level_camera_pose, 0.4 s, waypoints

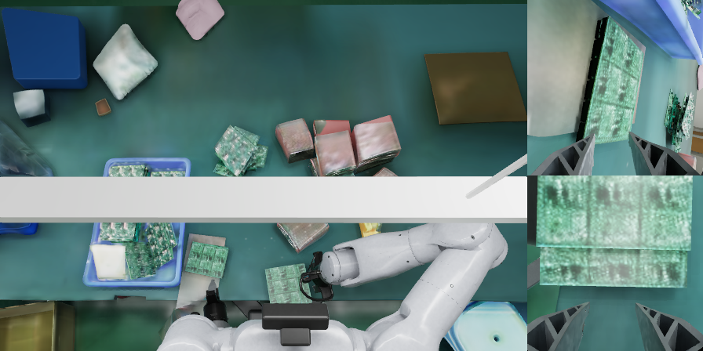R 142 1242 132, -22 98 -3, -16 0 99, 30. L -165 1251 122, -15 56 82, -10 -83 55, 23. Camera 1311, -1 93 36, 100 1 0
R536811283478598497484500599030 L459813280485556582490417555023

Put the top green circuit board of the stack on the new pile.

R536810283478597496484500599030 L480810287517544588499411545024
